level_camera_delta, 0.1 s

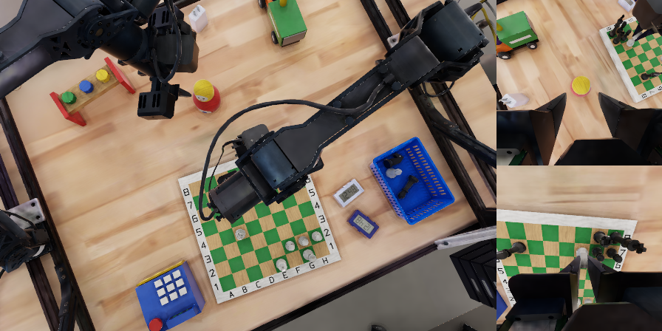R 39 646 49, -1 100 -1, 92 1 39, 9. L -117 571 225, 42 91 -3, -7 0 -100, 50. Camera 704, 0 99 11, 100 0 0

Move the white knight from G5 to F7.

R500506500501500500491 L500500500500500500499
